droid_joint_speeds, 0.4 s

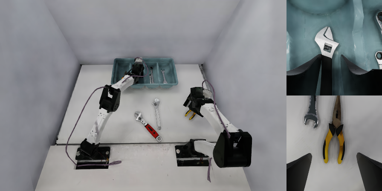R joints 1 71 42 -35 25 35, 257 -356 80, 41 -42 -81, -66 -75 5, 88. L joints -28 154 130 -11 -20 -13, 625 26 34, 85 -7 -52, -8 -100 1, 39. Camera -109 9 852, 53 -2 -85, -2 -100 1

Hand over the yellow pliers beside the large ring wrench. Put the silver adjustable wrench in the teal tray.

[0.00, 0.02, -0.08, 0.09, 0.02, 0.05, 0.05, 0.00, 0.00, 0.00, 0.00, 0.00, 0.00, 0.58]
